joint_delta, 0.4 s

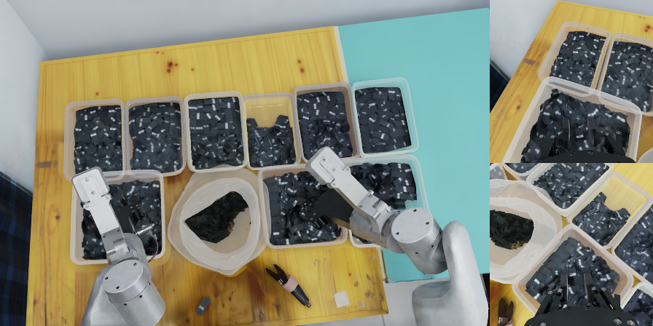R joints -2 24 1 -111 -17 53 60, 433 -189 115, 50 44 -75, 66 -75 0, 21. L joints -4 4 25 -108 -48 44 68, 473 158 110, 69 23 -68, 31 -95 0, 24. Camera 241 -43 1020, 29 -4 -96, -15 -99 0

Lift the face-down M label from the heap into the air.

R500500500500500500500499 L515501506489506495503501
